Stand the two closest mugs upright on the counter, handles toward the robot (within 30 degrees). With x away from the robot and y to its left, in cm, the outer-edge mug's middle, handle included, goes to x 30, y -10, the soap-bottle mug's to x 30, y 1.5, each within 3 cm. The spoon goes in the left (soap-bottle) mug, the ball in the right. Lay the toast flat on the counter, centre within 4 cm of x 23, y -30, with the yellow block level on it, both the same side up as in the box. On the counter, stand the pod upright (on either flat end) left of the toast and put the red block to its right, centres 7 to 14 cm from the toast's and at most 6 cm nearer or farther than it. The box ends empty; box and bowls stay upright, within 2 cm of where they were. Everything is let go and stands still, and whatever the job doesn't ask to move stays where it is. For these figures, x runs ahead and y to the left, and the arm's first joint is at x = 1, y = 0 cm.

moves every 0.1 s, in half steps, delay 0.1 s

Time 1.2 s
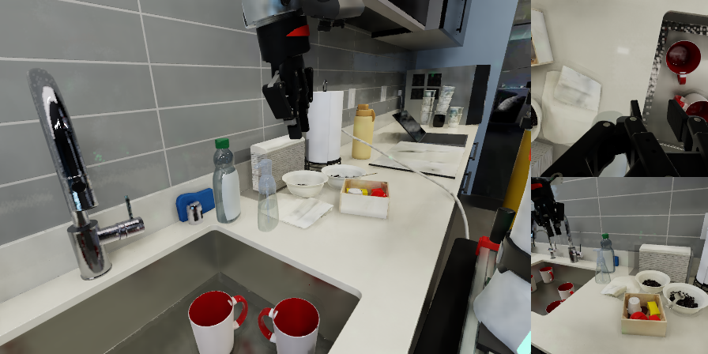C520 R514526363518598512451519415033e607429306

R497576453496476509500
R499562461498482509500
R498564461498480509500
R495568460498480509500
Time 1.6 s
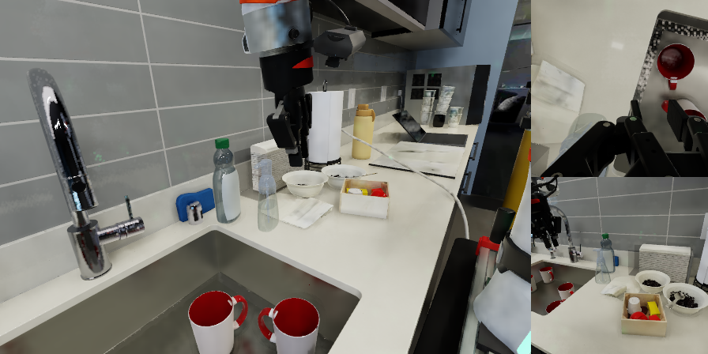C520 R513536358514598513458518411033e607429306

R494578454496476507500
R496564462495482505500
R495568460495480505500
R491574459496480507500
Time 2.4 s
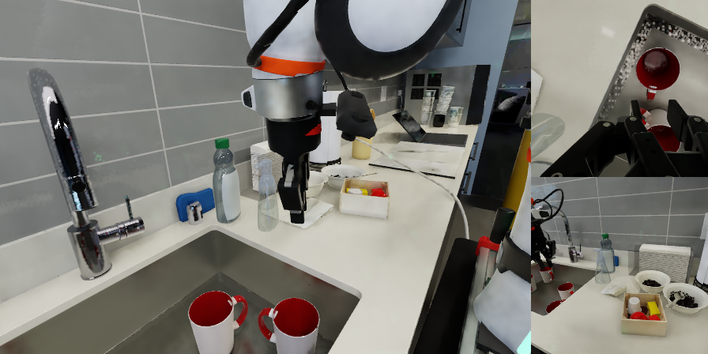C520 R512557347507599514474515405033e602428309

R488582456495476505500
R492568463495480504500
R494572464497480503500
R491576467497480503500
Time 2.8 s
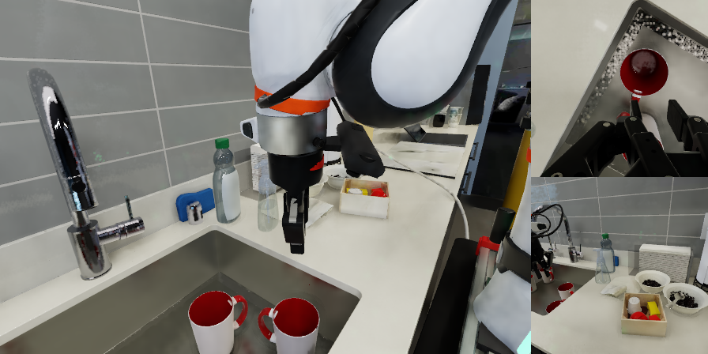C520 R511567342504599512482512402033e594427312

R490586465497478505500
R493570473497484503500
R494576479499488502500
R493580483499492502500
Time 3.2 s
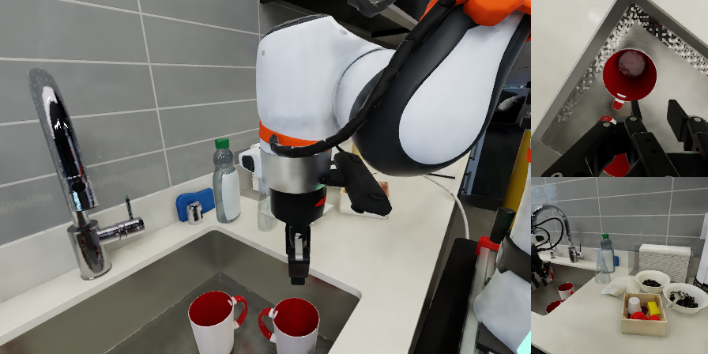C520 R510578337501599511492511401033e584427318

R494584485499494502500
R493576483496496501500
R492568486494498502500
R485556492
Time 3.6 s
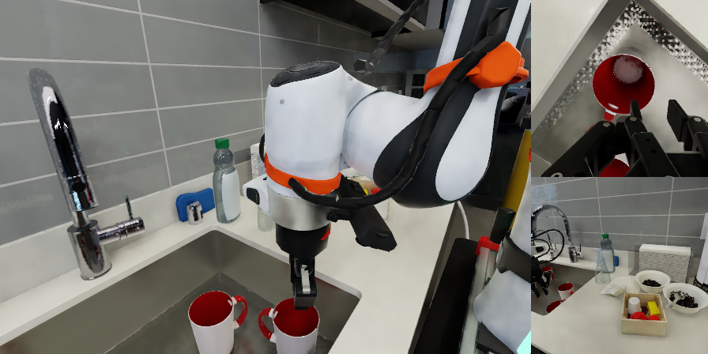C520 R511589335500599512497512401033e572430326

R485548498
R486540502
R488534501
R487528499498502501500
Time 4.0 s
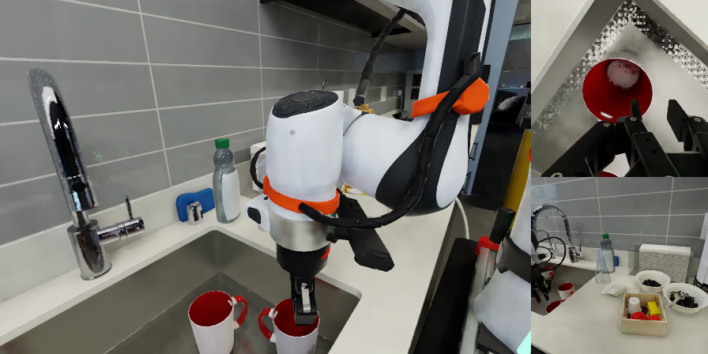C520 R511595335500599511497511401033e564433332

R489524497
R489522499
R489520499
R490516501
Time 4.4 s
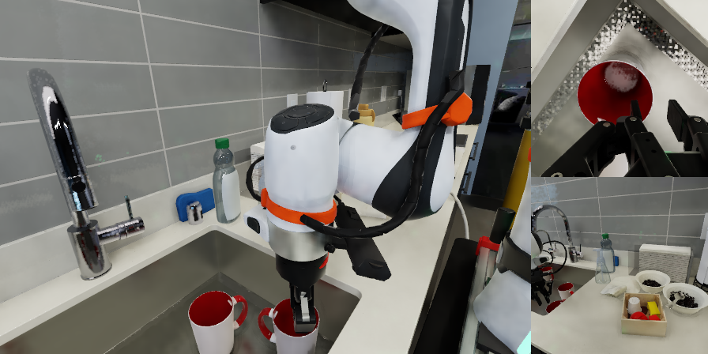C520 R511598335501599510497510401033e560435335

R490512501
R490506501
R490502501
R490500501
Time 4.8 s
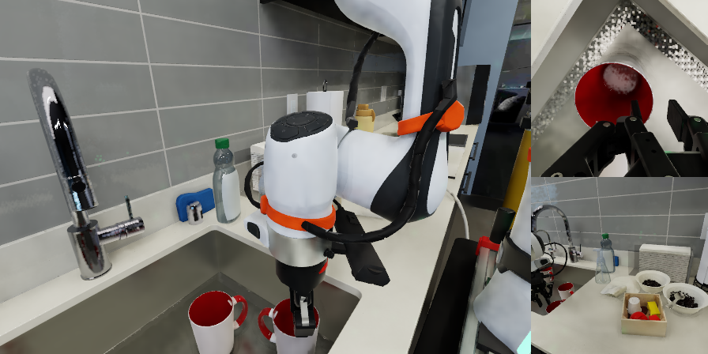C520 R511600335501599510497510401033e558436336

R490498501
R492500500
R496500499
hold
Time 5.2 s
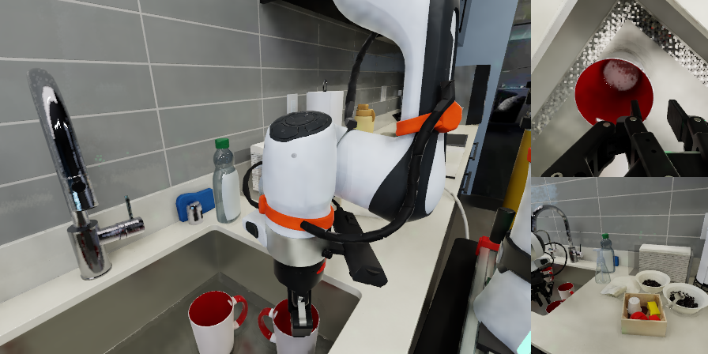C520 R510600335500599510497510401033e558436336

hold
hold
hold
R500518500
R502534499
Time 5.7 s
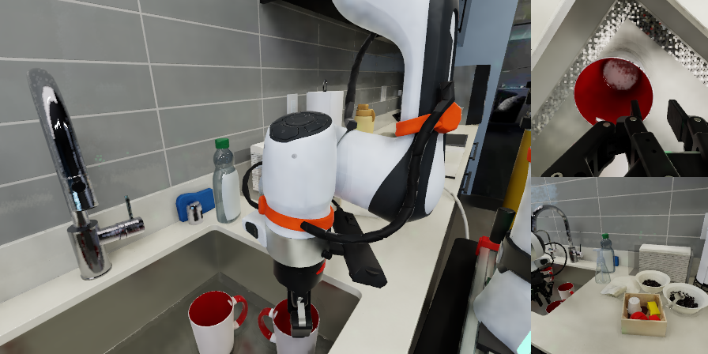C520 R509600335500599510497510401033e557437336

R501542498
R501546498
R498542499
R496536499
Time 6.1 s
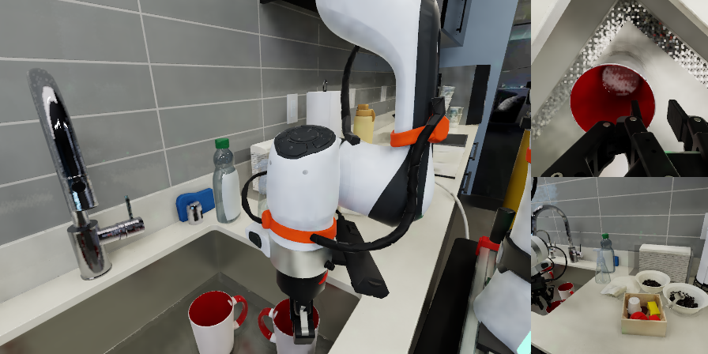C520 R510605335500599511497511401033e552440338

R496530499
R496524499
R496522499
R496520499
